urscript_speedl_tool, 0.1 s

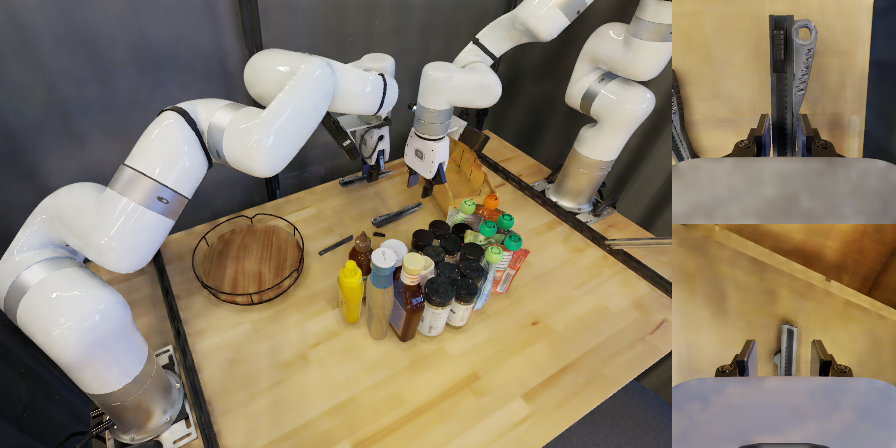R 210 625 774, 0 100 0, 56 0 -83, 43. L 89 631 839, 0 100 0, -39 0 92, 22. Camera 690, 0 70 72, 100 0 0

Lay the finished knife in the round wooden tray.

speedl(in_tool([0.000, 0.000, 0.000, 0.00, 0.00, 0.00]), a=5) # right
rq_move(128) # right
speedl(in_tool([0.089, 0.005, -0.055, 0.00, 0.00, 0.00]), a=5) # left
rq_move(255) # left
